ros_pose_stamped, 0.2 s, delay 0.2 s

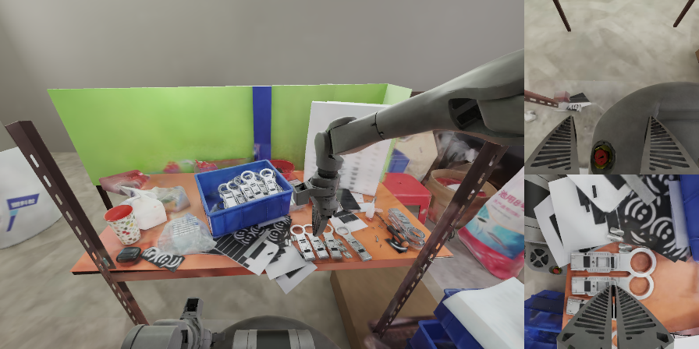R 419 -162 36, 0 0 -100, 98 18 0, 4. L 215 224 -228, 41 0 -91, 0 -100 0, 119. Base. Camera -121 24 587, 86 1 -50, 0 -100 -1
right_pose: {position: {x: 0.4188, y: -0.1620, z: 0.0356}, orientation: {x: 0.639, y: 0.769, z: 0.002, w: 0.002}}
right_gripper: {position: 0.0040}
left_pose: {position: {x: 0.2148, y: 0.2238, z: -0.2278}, orientation: {x: -0.977, y: 0.001, z: -0.211, w: 0.001}}
left_gripper: {position: 0.1188}
base: {forward: 0.0000, left: 0.0000, turn_left: 0.000}

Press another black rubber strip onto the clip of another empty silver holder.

right_pose: {position: {x: 0.4170, y: -0.1622, z: 0.0246}, orientation: {x: 0.640, y: 0.768, z: -0.001, w: -0.001}}
right_gripper: {position: 0.0000}
left_pose: {position: {x: 0.2148, y: 0.2238, z: -0.2279}, orientation: {x: -0.978, y: 0.001, z: -0.211, w: 0.001}}
base: {forward: 0.0000, left: -0.0001, turn_left: 0.000}
